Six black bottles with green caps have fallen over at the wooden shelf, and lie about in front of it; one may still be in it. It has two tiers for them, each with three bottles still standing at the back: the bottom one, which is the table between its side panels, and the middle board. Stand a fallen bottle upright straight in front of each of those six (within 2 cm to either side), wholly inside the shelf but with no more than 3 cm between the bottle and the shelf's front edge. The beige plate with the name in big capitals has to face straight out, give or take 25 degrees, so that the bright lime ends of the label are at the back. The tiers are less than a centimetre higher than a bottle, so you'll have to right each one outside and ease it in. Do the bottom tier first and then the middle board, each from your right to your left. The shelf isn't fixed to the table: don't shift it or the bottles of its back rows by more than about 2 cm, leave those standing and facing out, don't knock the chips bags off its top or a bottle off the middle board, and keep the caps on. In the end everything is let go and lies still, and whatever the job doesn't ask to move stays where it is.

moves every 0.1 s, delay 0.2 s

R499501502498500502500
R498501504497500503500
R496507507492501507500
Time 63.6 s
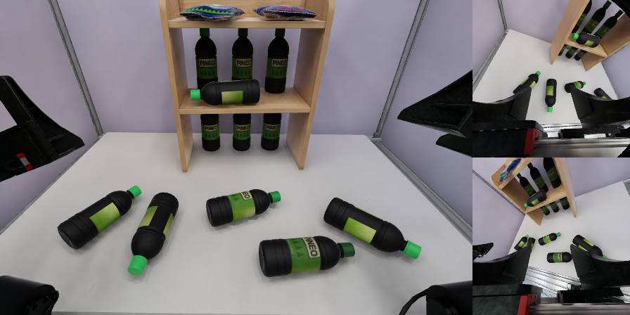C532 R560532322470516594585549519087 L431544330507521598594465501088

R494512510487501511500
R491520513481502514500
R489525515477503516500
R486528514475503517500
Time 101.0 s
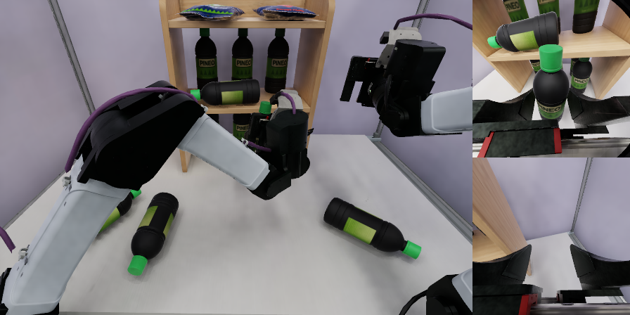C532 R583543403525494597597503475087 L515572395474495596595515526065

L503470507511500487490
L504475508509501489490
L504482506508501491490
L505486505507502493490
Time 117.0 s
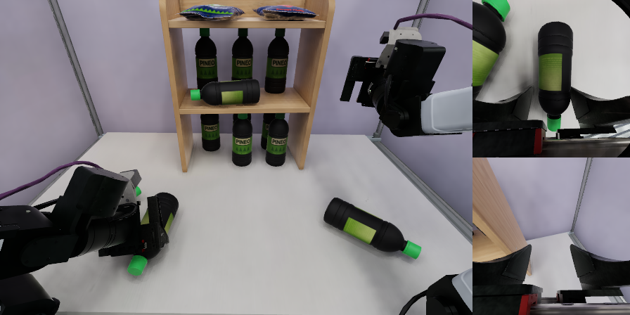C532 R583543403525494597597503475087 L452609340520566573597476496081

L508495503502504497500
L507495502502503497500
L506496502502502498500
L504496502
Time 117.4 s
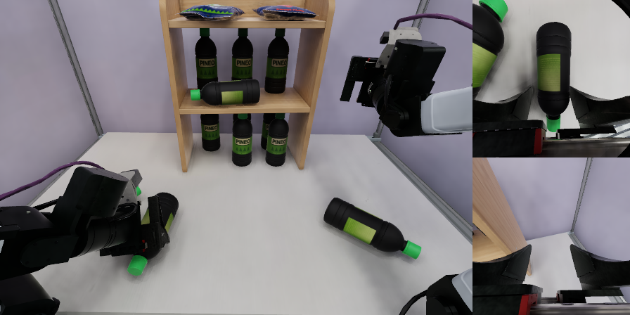C532 R583543403525494597597503475087 L453609340521565573597475494081

L503497502
L502498500
hold
hold
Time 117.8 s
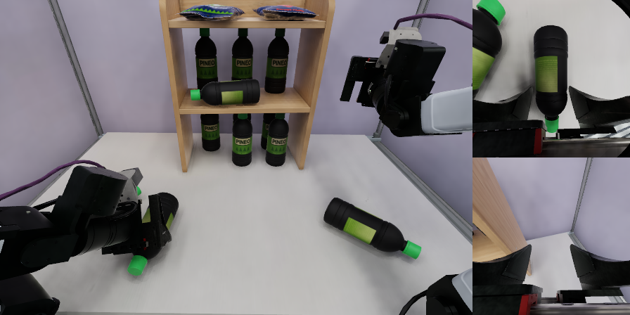C532 R583543403525494597597503475087 L454608341523564573596474493081

hold
L499501499499500500460
L500501499499500500460
L500501500499500500460
L500501499499500500460
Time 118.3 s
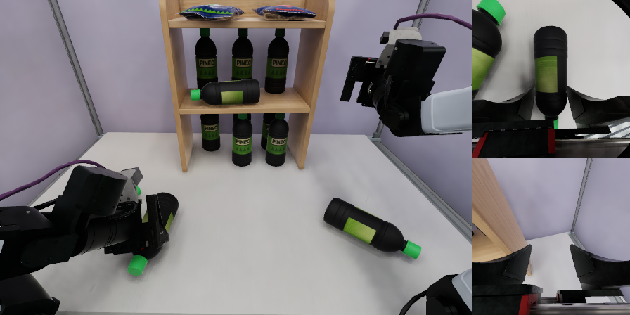C532 R583543403525494597597503475087 L454608341523564573596474493067

L500500500500500500460
L500500500500500500460
L503493504503500498490
L505485509505499496490
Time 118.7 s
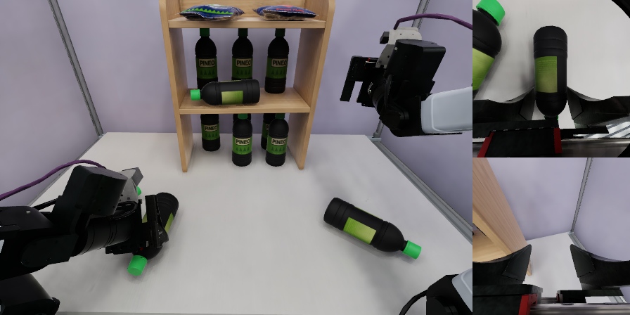C532 R583543403525494597597503475087 L454608341523564573596474493065

L507470508503499493490
L509457507501499491490
L510455506501499491490
L513455514498496485490
L515456521496492480490
R493502498 L515458527492489477490
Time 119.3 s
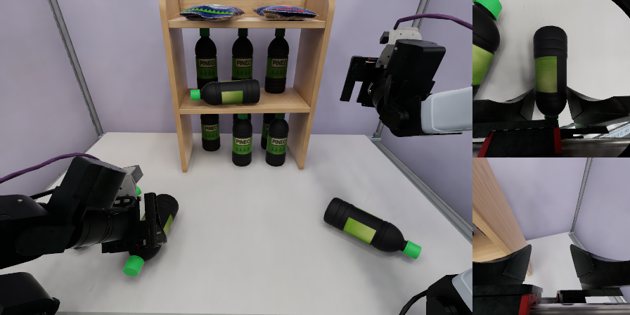C532 R583543403525494597597503475087 L454606338525569568596473493065

R486504497501498500500 L518457531490489476490
R473509494501496500500 L519458532491491478490
R462515491501495500500 L520458532493492479490
R459520489501495500500 L518460530495493481490
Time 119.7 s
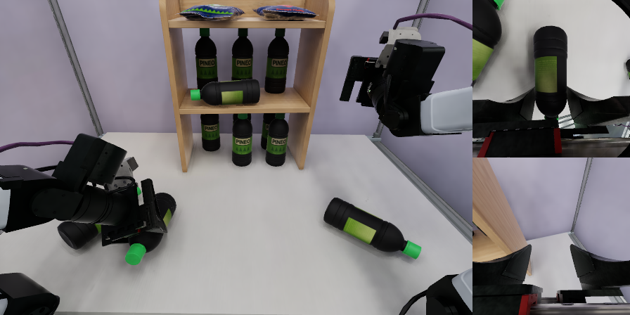C532 R582543402525494597597503475087 L454603340526578557592462510065

R460520488500495500500 L518463528495493482490
R463519488500495500500 L516464528494493483490
R463521488499495500500 L516464529494493484490
R473519490499497500500 L514466526498495486490
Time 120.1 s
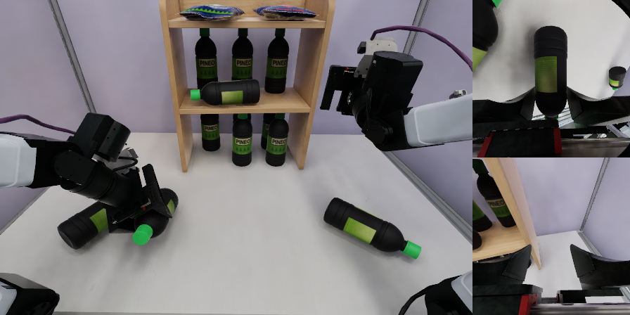C532 R568547400517493598599504483087 L456599345530583547586455524065

R472521490499497500500 L514467525498495486490
R471521489499497500500 L514468524496495486490
R463524486498495499500 L515468526493494485490
R471520489498496499500 L513470524496495487490
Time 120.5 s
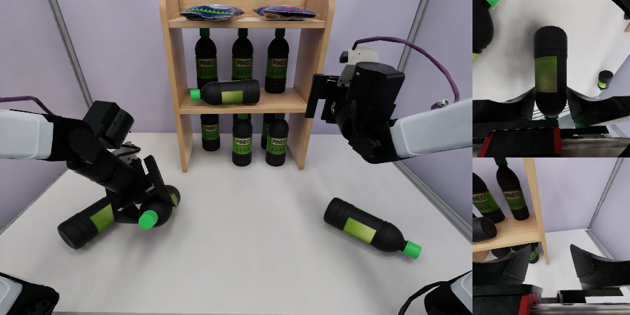C532 R558551397511493599599504489087 L458596348533586540581453534065

R473519488498496499500 L513470523496495487490
R473519487499497500500 L513470521494495486490
R465523484498495499500 L514470522491494486490
R470521486498496499500 L513472520495495487490
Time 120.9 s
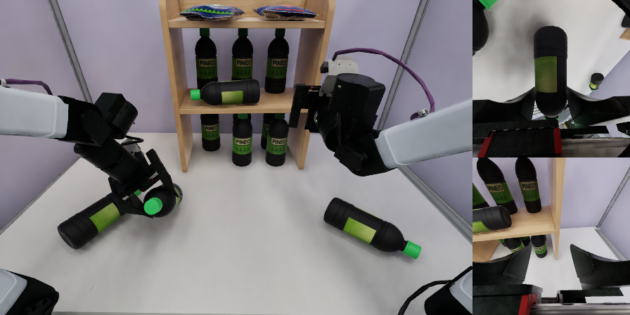C532 R548556394505494600600504495087 L459594352536588532577453543065

R472521486498496499500 L514472518494495487490
R473519485498496500500 L514472516492495486490
R466522482498495500500 L514471519489494485490
R472520484498495499500 L512473518493495486490
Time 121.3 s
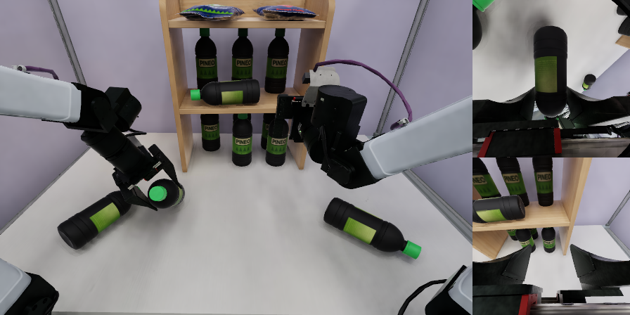C532 R537560391499495600600503502087 L461592356539589525572454552065

R473520484498496499500 L512473516492494486490
R474520484498496500500 L513472513490494486490
R467522481498495500500 L515471515487493485490
R472520483498496500500 L514473514491494487490
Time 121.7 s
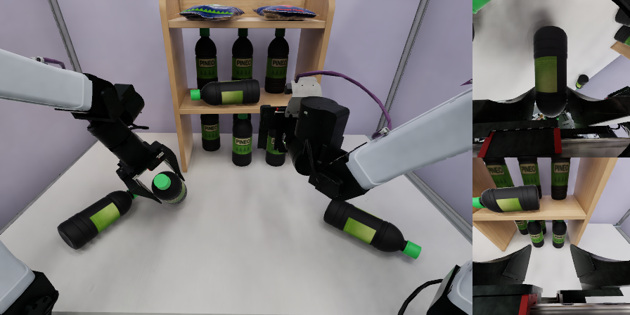C532 R527564387492496600600503508087 L462591360542589517567457561065

R473519482498496500500 L513473512490494486490
R474517482498496501500 L513473510488494486490
R468519479498495501500 L514471513485493485490
R473517482498495501500 L513473511488493486490
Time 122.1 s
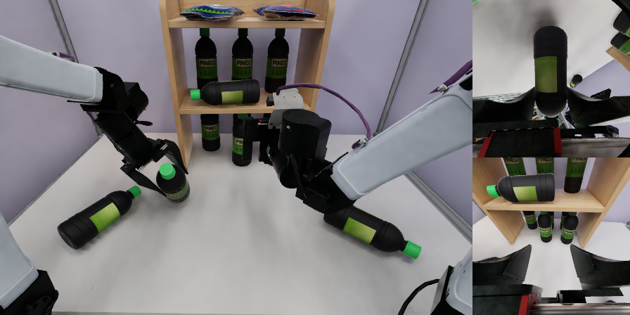C532 R517569382486498599599501514087 L464590364545589510562461568065

R473516483499496501500 L513473509487493486490
R472513483499496502500 L513472507486492486490
R465514479499495502500 L514471510483492485490
R470510482499495502500 L513472509487493486490
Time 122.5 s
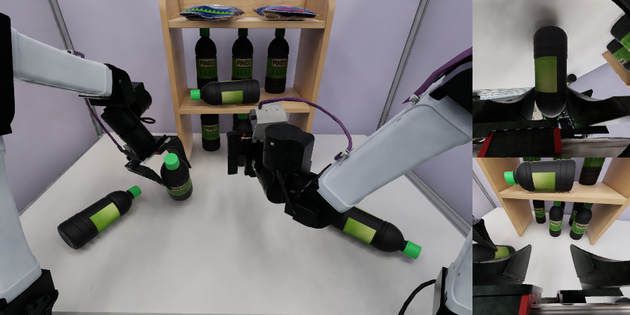C532 R508574377479500598598500521087 L465589368548588503556466575065

R470507483500495503500 L512472507486492486490
R470507483500496504500 L513471506484491486490
R464510479500495503500 L514469508481490485490
R469509482499495503500 L513471507484491485490
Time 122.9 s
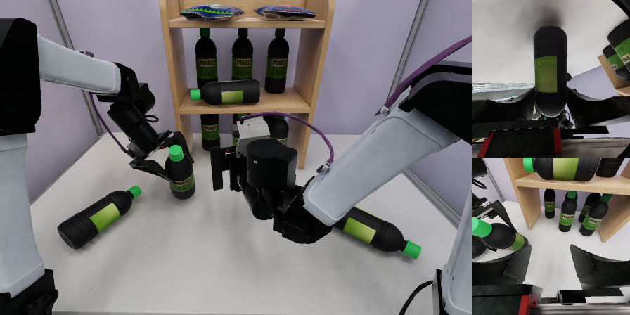C532 R499579371472502596596499528087 L466588372551586496551473581065

R470509481499495502500 L512472506483491485490
R472508482499495502500 L512471504481490485490
R466511478499494501500 L513469506479489485490
R474510481499495501500 L512470504483490486490
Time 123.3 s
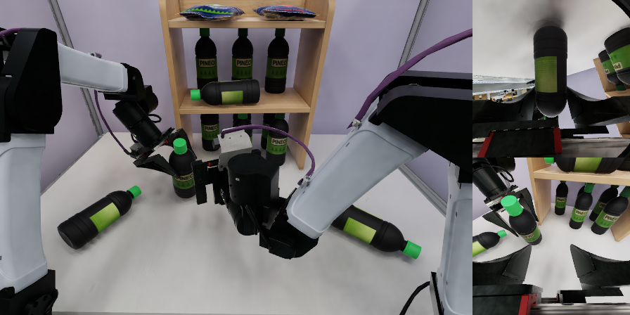C532 R489583365466503594594499534087 L468588376555583490545481587065

R479508484499496501500 L511470504481489485490
R485505490499498502500 L511470506479487485490
R489502494 L509478506482489486490
R492501496 L507486503487491488490
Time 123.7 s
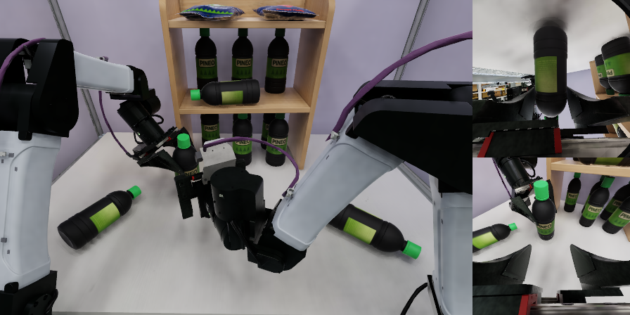C532 R481587359460504591592498540087 L469588380558580484539490591065

R495500496 L505489497490494490490
R496499497 L505489496493495491490
R497499498 L505492496493496492490
R497499498 L504495496493496493490
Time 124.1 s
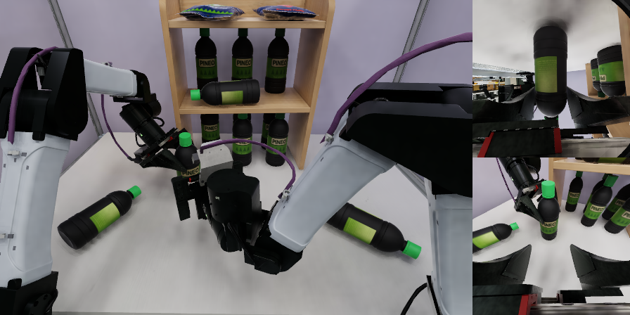C532 R480588359459504591591498541087 L470590382561577482535495594065

R497499498 L503498496493497495490
R498500498 L502500495493497496490
L500503495493497497490
L500505495493498498490
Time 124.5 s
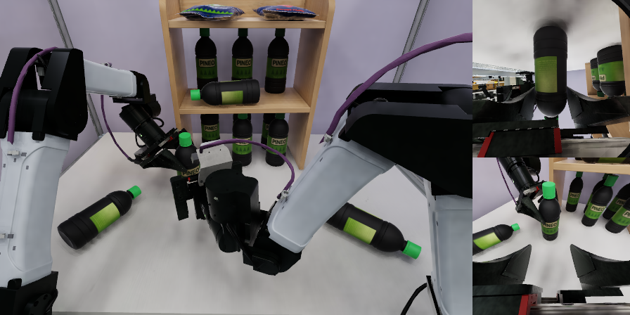C532 R479587358460504591592500540087 L470590382562577482534495594065

L500505495493498498490
L500505495493498498490
L500504495493498498523
L500504495493498498523
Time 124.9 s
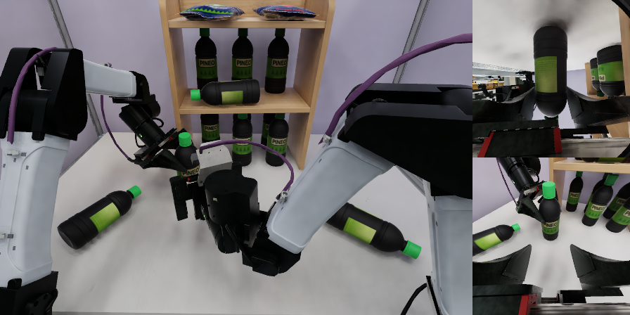C532 R479587358460504592592500540087 L470590382562576482534495594065

L500504495493498498522
L500503494493498498500
L500501494494498498500
L500499495495498499500
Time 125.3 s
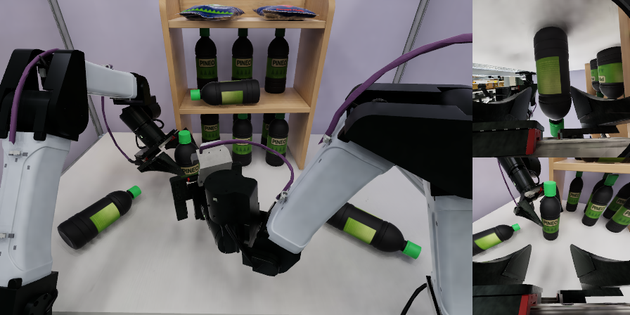C532 R479587358460504592592500540087 L470591382562576481534495594087

L499498496496498499500
L499497497497498500500
L499498498
L499499499
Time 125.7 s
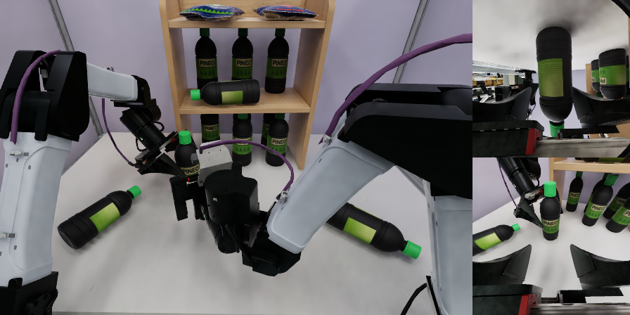C532 R479587358460504592592500540087 L470591381564574479533498595087

hold
hold
hold
hold
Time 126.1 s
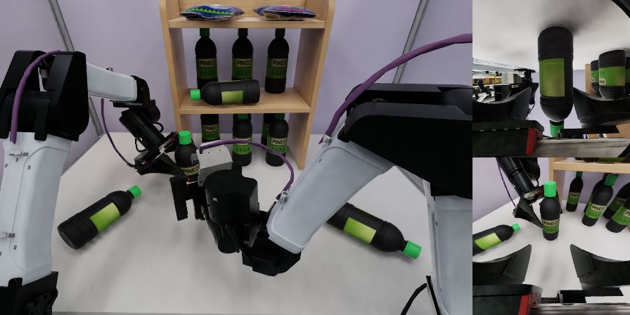C532 R479587358460504592592500540087 L470591381564574479531500595087

L500499502
L500499504499500500500
L490492505498499500500
L479485507
R496499507503499500500 L468480511503497501500
R493498513505499500500 L462480514508497502500
R486496526508498501500 L469482506513499504500
R482493536511498502500 L477481499518502507500
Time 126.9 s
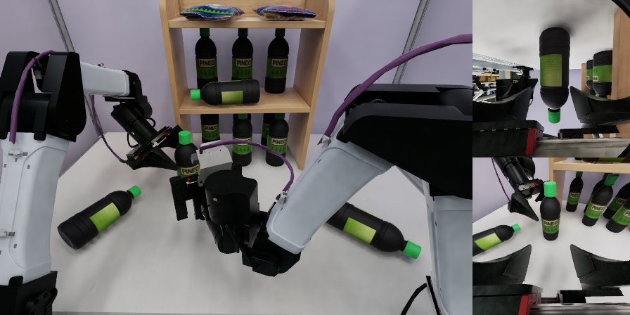C532 R479588358460503592592500540087 L464588384565573480527502596087

R481488545513498503500 L484478494522504509500
R482491546512500504500 L484470490527505510500
R481493544511500505500 L480467490529504511500
R481495541509501505500 L477470489528504511500
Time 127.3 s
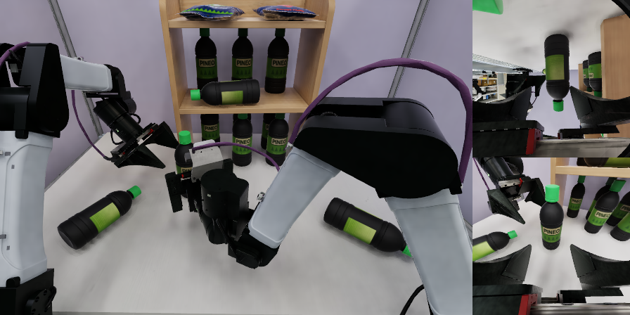C532 R474589369460496592592498540087 L457584382563576486525497597087

R484495537506500503500 L474470488528503512500
R488494533503500502500 L473470487529503512500
R492492526 L477475490526504512500
R494494519 L477472489526503512500
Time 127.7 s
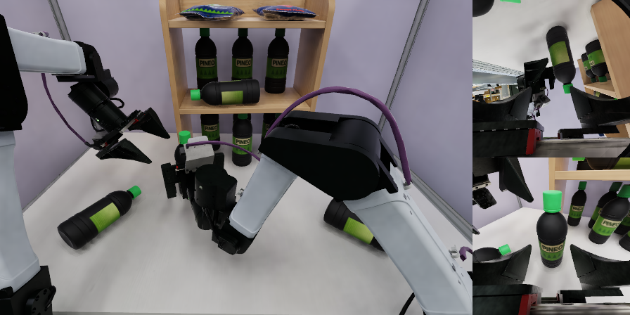C532 R468590381463487592593500537087 L451574375558582502526480594087

R495500513 L478471489527503511500
R496504509499499497500 L481477491523502510500
R497505507499499497500 L484480495521502509500
R499505506499499497500 L489485501519502509500
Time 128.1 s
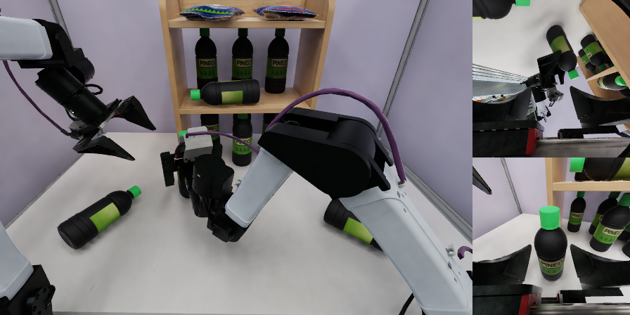C532 R467586386464484592593502537087 L446566368552584516527465590087

R500505505499499497500 L492493505514502508500
R500504505499499497500 L493497508512502507500
R500504505499499497460 L493496511511502506500
R500503505499499498460 L493497511510502505500
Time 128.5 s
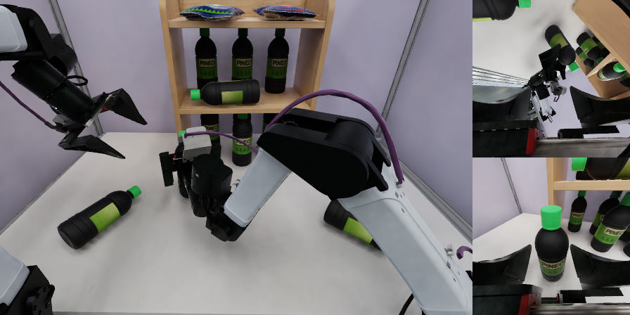C532 R466586386464484592593502537087 L444562365550583524528458586087

R500502503500500498460 L494496510510502505500
R500501502500500499460 L494496510510502505500
R500502501500500499460 L495497509509501505500
R500502501500500499460 L496497507506501504500
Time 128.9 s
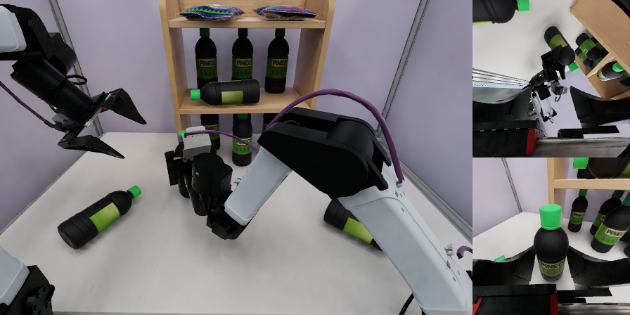C532 R466587387463486592593501538065 L443562365549583526530456585087

L498498504503500502500
L499500502
hold
hold
